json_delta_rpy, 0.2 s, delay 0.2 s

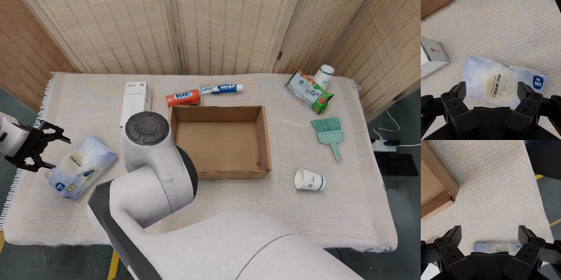R 366 161 213, -1 28 -96, -86 48 15, 80. L 441 427 207, 4 -25 -97, -90 42 -15, 74. Camera 203 -33 852, 40 0 -92, 1 -100 0

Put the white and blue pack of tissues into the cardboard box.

{"right": {"position": {"x": 3.0, "y": 26.9, "z": -5.5}, "rotation": {"roll": 0.8, "pitch": 0.1, "yaw": -2.3}, "grip": 0.89}, "left": {"position": {"x": 8.4, "y": 10.9, "z": -5.4}, "rotation": {"roll": -1.1, "pitch": -0.6, "yaw": -1.8}, "grip": 0.80}}
